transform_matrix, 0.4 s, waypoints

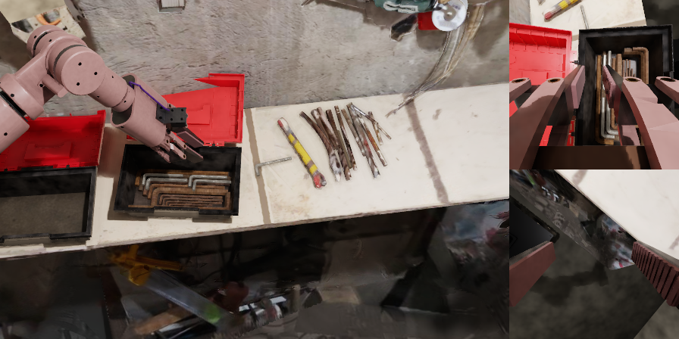R 378 -447 147, 26 -1 -97, 64 -74 18, 81. L 538 103 92, 8 -47 -88, -99 4 -11, 22. Camera 12 19 905, 51 -2 -86, -4 -100 0
right matrix: 0.721 0.644 0.256 0.378 0.668 -0.744 -0.011 -0.447 0.183 0.179 -0.967 0.147; gripper: 0.081
left matrix: -0.085 -0.993 0.078 0.538 -0.880 0.038 -0.473 0.103 0.467 -0.109 -0.878 0.092; gripper: 0.022

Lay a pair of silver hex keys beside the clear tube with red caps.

right matrix: 0.721 0.644 0.255 0.378 0.668 -0.744 -0.011 -0.447 0.183 0.179 -0.967 0.146
left matrix: -0.115 -0.993 0.040 0.530 -0.880 0.083 -0.468 0.158 0.461 -0.089 -0.883 0.089; gripper: 0.024
